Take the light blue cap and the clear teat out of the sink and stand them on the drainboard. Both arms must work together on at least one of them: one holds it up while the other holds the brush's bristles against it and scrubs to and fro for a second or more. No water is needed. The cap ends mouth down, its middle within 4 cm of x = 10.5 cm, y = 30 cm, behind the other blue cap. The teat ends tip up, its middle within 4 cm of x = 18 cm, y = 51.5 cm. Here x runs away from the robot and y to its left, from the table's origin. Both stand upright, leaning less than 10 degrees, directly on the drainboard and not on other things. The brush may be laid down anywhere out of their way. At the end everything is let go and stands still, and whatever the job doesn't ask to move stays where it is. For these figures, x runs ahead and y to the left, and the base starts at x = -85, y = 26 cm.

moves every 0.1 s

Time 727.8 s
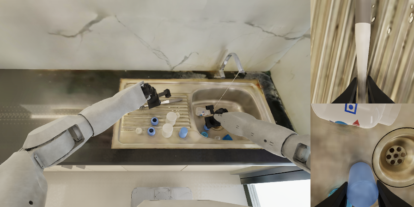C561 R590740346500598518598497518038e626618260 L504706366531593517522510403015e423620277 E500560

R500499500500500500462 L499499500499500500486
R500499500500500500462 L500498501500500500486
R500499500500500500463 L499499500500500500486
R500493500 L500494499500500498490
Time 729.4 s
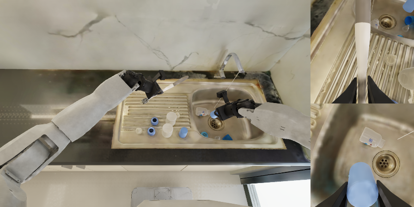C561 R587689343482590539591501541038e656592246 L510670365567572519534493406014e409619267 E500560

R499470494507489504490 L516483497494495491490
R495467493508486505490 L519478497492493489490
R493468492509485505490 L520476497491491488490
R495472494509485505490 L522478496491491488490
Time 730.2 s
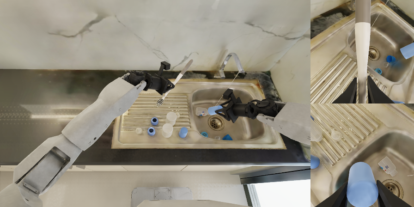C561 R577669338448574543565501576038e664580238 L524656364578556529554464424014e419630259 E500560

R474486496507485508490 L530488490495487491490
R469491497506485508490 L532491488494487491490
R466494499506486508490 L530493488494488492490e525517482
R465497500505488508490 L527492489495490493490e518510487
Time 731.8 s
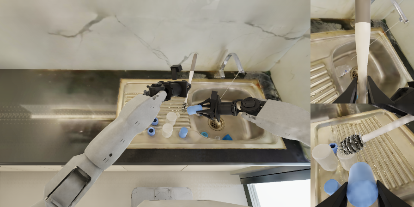C561 R551665336419552527532500595038e658590245 L542650360573547550568444453014e435641249 E500560

R498500500 L504496498e497497503
L502497499e496497503
L501498499
L498496502
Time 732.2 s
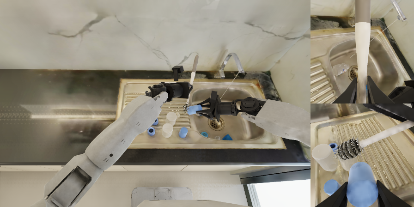C561 R551665336419552527531499595038e658590245 L543651358574547548567443453014e435641249 E500560

L498496502
L499497500
L500498500
hold
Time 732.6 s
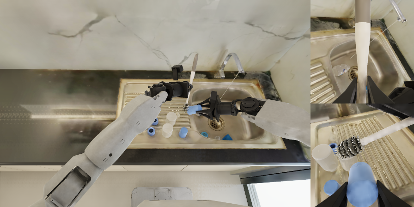C561 R551665336419552527531499595038e657590245 L543650358574547549567443453014e435641249 E500560

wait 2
L514501503
L529503505
L520510502501499499490
L505516494
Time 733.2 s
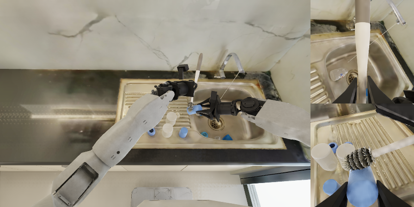C561 R551665336420553527532499595038e657590245 L550651360574545550567443452014e439641251 E500560

R499498499 L490519493501499499490
R499498499 L486521494501498500490
R499498499 L496508498
R499498500 L505497501501499499490
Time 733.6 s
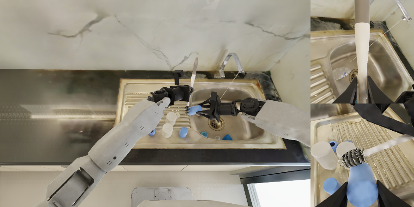C561 R551666336420553527531499595038e657590245 L545656359573543553568443453014e436642247 E500560

R499498500 L514487504
R499498500 L520480507501499498490
R499498500 L519481506502499498490
L515486504
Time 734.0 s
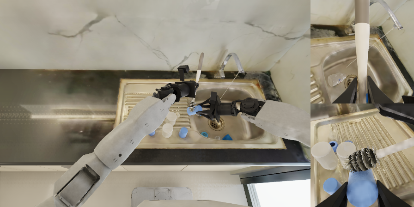C561 R551666336420553527531499595038e657590245 L551650361573541554567443452014e440642249 E500560

L504498500501498499490
L496507497
L489515493501498499490
L484522490
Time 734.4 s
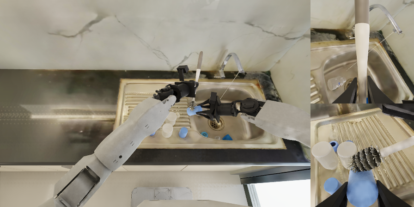C561 R551666335420553527531499595038e657590245 L549650361573537558567443453014e440642248 E500560

R500498501 L484522490500499500490
R500498501 L488519491500499500490
R500498500 L499507496
R500498500 L507497499501499499490
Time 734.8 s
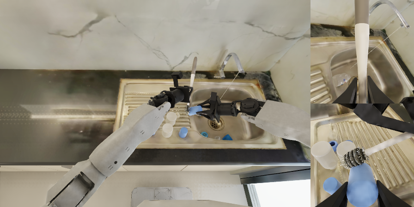C561 R551666336420553527531499595038e657590245 L545656359572537559568443453014e437643244 E500560

R499498500 L514488503
R499498499 L521482505502499498490
R498498498 L521481505
R498498498 L518485504502499498490
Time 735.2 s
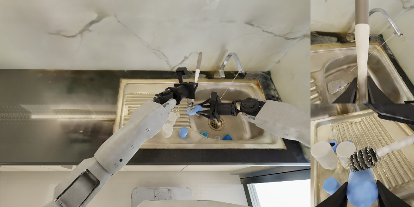C561 R551666336420553527531499595037e657590245 L550649362571534561568443453014e441643246 E500560

L507498499
L498508495501499499490
L490518491
L485525488500499500490
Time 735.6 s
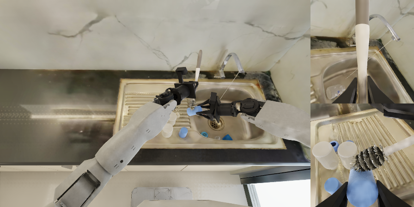C561 R551666335420553526531499595037e657590245 L549650362570530564567443453014e441644245 E500560

R501498502 L486524489
R501498502 L490520490500499500490
R500498501 L499507495
R500498501 L506499498501499499490
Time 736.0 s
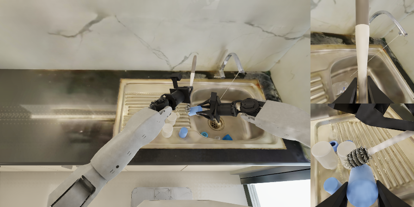C561 R551666335420553527531499595037e657590245 L545655360569529566568444454014e438644241 E500560

R500498501 L514490502
L521484504501500498490
R499499499 L522483503
R498499497 L519485502501500498490
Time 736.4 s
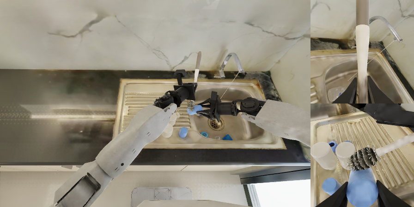C561 R551666336420553527531499595037e657590245 L550649362569527567568444453014e441644243 E500560

R499500498 L508498498501499498490
L499507494
L483495488
L470478484
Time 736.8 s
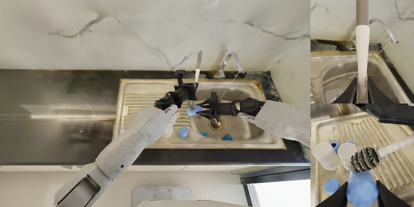C561 R550665335419552526531499595037e657590245 L548647359569526567567443453014e440645242 E500560

L476480489
R503502501 L488492499
R503502500
R502501500 L504502497
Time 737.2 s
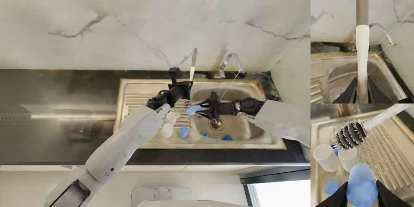C561 R550665335419552526531499595037e657590245 L542643359569525568568443453014e435644240 E500560

L502501498
L502501499
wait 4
R501500500 L494499500
L488499500
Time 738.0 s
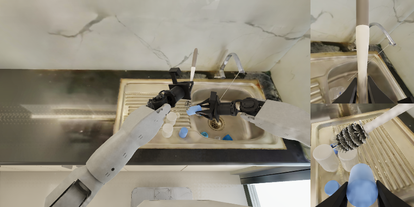C561 R550665335419552526531499595037e657590245 L542643359569526568567443453014e435644239 E500560

R501501500 L476500499
R501502500 L464500500
L470500501
R501501501 L470500500
